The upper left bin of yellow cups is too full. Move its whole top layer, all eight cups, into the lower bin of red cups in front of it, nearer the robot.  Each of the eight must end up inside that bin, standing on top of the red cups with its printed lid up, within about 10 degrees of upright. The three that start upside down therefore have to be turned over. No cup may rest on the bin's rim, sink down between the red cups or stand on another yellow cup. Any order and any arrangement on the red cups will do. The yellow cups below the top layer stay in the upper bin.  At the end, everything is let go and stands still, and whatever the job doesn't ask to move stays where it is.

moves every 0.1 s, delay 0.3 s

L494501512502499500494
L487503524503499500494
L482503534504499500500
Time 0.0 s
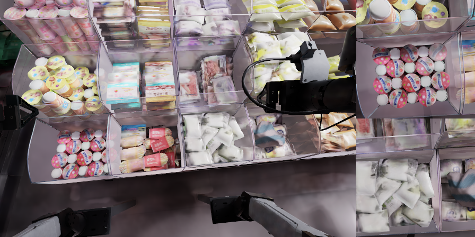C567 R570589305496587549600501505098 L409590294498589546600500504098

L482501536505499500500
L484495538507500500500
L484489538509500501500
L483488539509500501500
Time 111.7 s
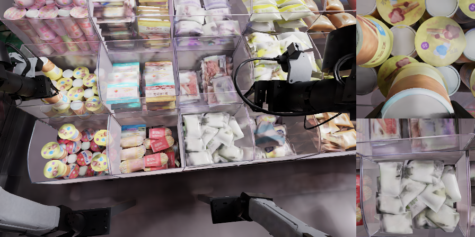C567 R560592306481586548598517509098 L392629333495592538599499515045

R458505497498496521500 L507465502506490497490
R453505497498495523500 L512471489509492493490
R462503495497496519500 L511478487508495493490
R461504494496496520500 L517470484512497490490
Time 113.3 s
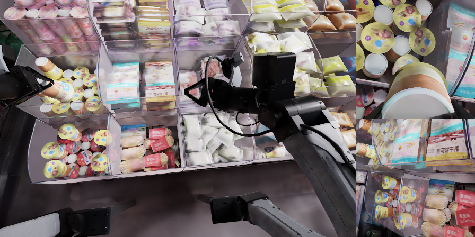C567 R518599313427552544565573523098 L410604323515577562588462527045

R463512499491495516500 L513489492512500485490
R470514497491496512500 L510492493509500487490
R470518496488495512500 L512491492510500486490
R465514500490495515500 L513491493512500485490
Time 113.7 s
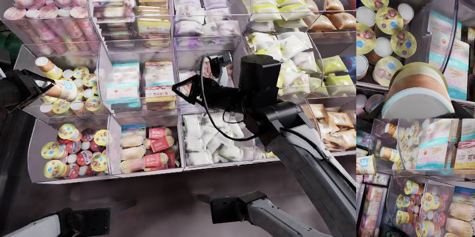C567 R508597314418539542553580528098 L413603320522570568583450524045

R471514497490495512500 L511493492508500487490
R470520496487495511500 L512492491509500486490
R465514500490495514500 L511492493511500485490
R471513498491495511500 L509495492508500487490
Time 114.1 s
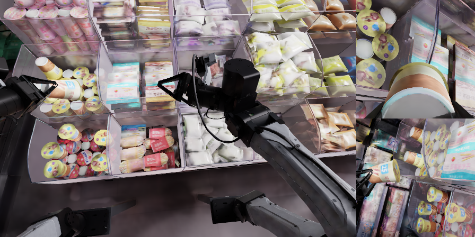C567 R496599316411526538537588528098 L416602318529558576575437520045

R470520499488495510500 L510495492508501486490
R466514501490495513500 L510494493510501485490
R472514500491495509500 L509496493507501487490
R471518501488496509500 L510496492507501486490
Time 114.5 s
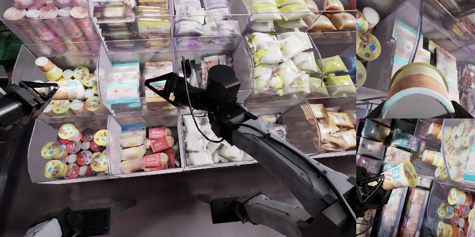C567 R487599318407512534523593529098 L419601317534546582567427513045

R466509504492496513500 L510495493510500485490
R472509502492496510500 L508497492507500487490
R469510507490497510500 L509499491506500485490
R465497510495498515500 L509498493508500484490
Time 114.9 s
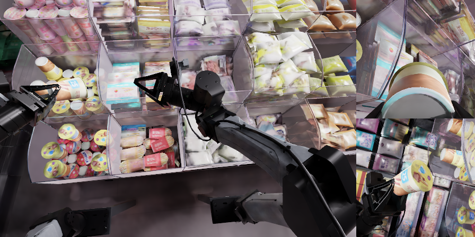C567 R478600319404501529509595529098 L421601316538534586559419506045

R470495508496498512500 L508499493505501487490
R471502508493498510500 L508501493504501487490
R473497509495499511500 L508499494506501488490
R471495509497499512500 L507500494506501488490
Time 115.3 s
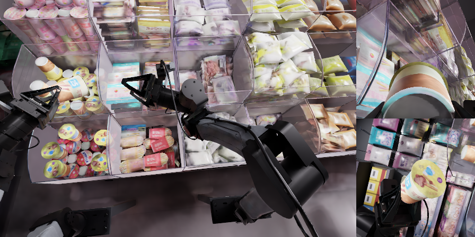C567 R468603320404489524495596526098 L423601314540520590548412498045

R479500506496499508500 L507501495502501490490
R483500507496500507500 L508497495502502492490
R484497507497500507500 L508492495503502493490
R483496506498499507500 L506490495505501495490
